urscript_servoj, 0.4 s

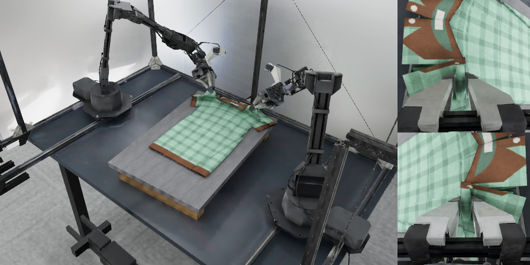R joints -58 21 11 56 69 -71, 261 -97 133, -42 66 -62, 84 2 -55, 12. L joints 53 13 21 -61 58 67, 243 96 138, -26 -73 -63, -83 -17 53, 12. Camera -827 -729 989, 60 50 -62, 64 -77 0
servoj([-1.0198, 0.3714, 0.1839, 0.9762, 1.2025, -1.2392]) # right
rq_move(207) # right
servoj([0.9230, 0.2236, 0.3659, -1.0622, 1.0082, 1.1613]) # left
rq_move(207) # left

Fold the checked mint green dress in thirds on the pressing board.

servoj([-1.0347, 0.3617, 0.1654, 0.9749, 1.2089, -1.2342]) # right
rq_move(140) # right
servoj([0.9310, 0.2164, 0.3571, -1.0679, 1.0103, 1.1648]) # left
rq_move(139) # left
